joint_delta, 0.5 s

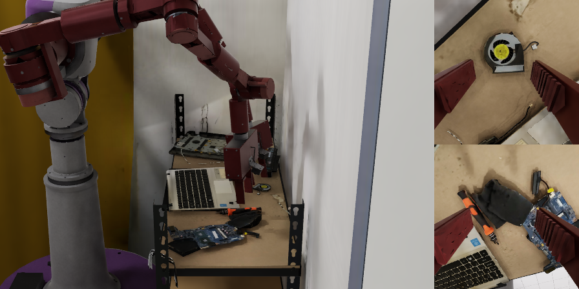R joints 20 82 -41 -80 108 56 81, 494 -212 93, 8 -4 -100, -33 -95 2, 65. L joints 163 -114 -90 -67 -22 -20 -146, 544 20 35, 21 -15 -96, -63 -77 -2, 58. Camera 416 -1781 866, 0 93 -37, 100 0 0

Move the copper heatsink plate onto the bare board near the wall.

R422656533688522546601499 L465607442460663435816499
